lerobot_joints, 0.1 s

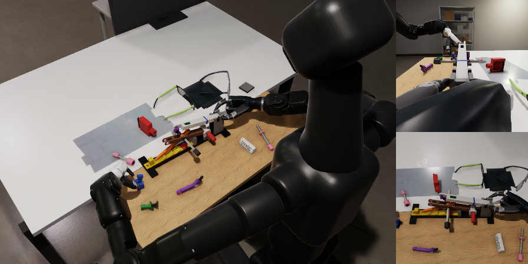R joints -44 -43 67 11 51 -7 -7, 480 -80 82, 0 100 1, 100 0 0, 36, tips -31 81 170, -32 138 177, -33 99 117, -52 101 114, -69 103 109. L joints -25 52 -14 3 14 6 -49, 432 302 41, -9 -50 -86, 99 -14 -2, 44, tips -8 81 174, -7 142 186, 6 98 122, 25 101 123, 44 103 122. Camera -267 552 1054, 55 -39 -74, -58 -81 0
{"right_j1.pos": -44.5, "right_j2.pos": -42.8, "right_j3.pos": 66.6, "right_j4.pos": 11.0, "right_j5.pos": 50.8, "right_j6.pos": -6.9, "right_j7.pos": -6.8, "right_grip.pos": 37, "right_thumb_x.pos": -30.7, "right_thumb_y.pos": 81.2, "right_thumb_z.pos": 170.5, "right_index_x.pos": -32.5, "right_index_y.pos": 138.0, "right_index_z.pos": 177.4, "right_middle_x.pos": -32.6, "right_middle_y.pos": 98.6, "right_middle_z.pos": 117.1, "right_ring_x.pos": -51.5, "right_ring_y.pos": 100.6, "right_ring_z.pos": 113.6, "right_little_x.pos": -69.4, "right_little_y.pos": 102.9, "right_little_z.pos": 108.6, "left_j1.pos": -25.4, "left_j2.pos": 51.7, "left_j3.pos": -14.1, "left_j4.pos": 3.0, "left_j5.pos": 13.5, "left_j6.pos": 6.4, "left_j7.pos": -48.7, "left_grip.pos": 45, "left_thumb_x.pos": -7.6, "left_thumb_y.pos": 80.7, "left_thumb_z.pos": 174.2, "left_index_x.pos": -6.6, "left_index_y.pos": 142.4, "left_index_z.pos": 185.7, "left_middle_x.pos": 6.2, "left_middle_y.pos": 98.1, "left_middle_z.pos": 122.3, "left_ring_x.pos": 25.5, "left_ring_y.pos": 100.5, "left_ring_z.pos": 123.3, "left_little_x.pos": 43.9, "left_little_y.pos": 102.9, "left_little_z.pos": 122.1}

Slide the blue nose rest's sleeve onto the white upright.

{"right_j1.pos": -44.5, "right_j2.pos": -42.8, "right_j3.pos": 66.6, "right_j4.pos": 11.0, "right_j5.pos": 50.8, "right_j6.pos": -6.9, "right_j7.pos": -6.8, "right_grip.pos": 0, "right_thumb_x.pos": -30.7, "right_thumb_y.pos": 81.2, "right_thumb_z.pos": 170.5, "right_index_x.pos": -32.5, "right_index_y.pos": 137.9, "right_index_z.pos": 177.4, "right_middle_x.pos": -32.5, "right_middle_y.pos": 98.6, "right_middle_z.pos": 117.1, "right_ring_x.pos": -51.5, "right_ring_y.pos": 100.6, "right_ring_z.pos": 113.6, "right_little_x.pos": -69.4, "right_little_y.pos": 102.9, "right_little_z.pos": 108.6, "left_j1.pos": -24.7, "left_j2.pos": 50.7, "left_j3.pos": -14.8, "left_j4.pos": 3.6, "left_j5.pos": 14.3, "left_j6.pos": 5.8, "left_j7.pos": -47.6, "left_grip.pos": 51, "left_thumb_x.pos": -7.5, "left_thumb_y.pos": 81.3, "left_thumb_z.pos": 174.1, "left_index_x.pos": -6.6, "left_index_y.pos": 141.7, "left_index_z.pos": 185.6, "left_middle_x.pos": 6.2, "left_middle_y.pos": 98.1, "left_middle_z.pos": 122.3, "left_ring_x.pos": 25.5, "left_ring_y.pos": 100.5, "left_ring_z.pos": 123.3, "left_little_x.pos": 43.9, "left_little_y.pos": 102.9, "left_little_z.pos": 122.1}
